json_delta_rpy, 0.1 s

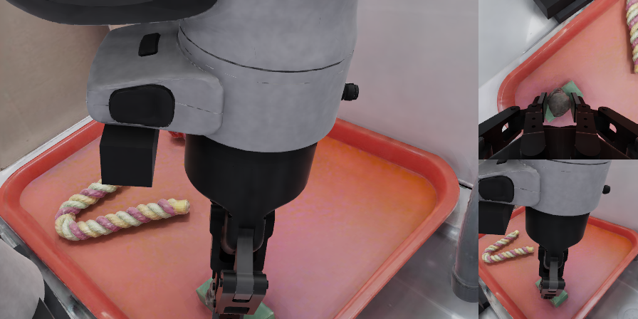R 171 -148 45, -25 19 -95, 60 80 0, 30. Camera 72 -393 362, 38 68 -62, 76 -61 -21

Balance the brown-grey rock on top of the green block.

{"arm": {"grip": 0.00}}
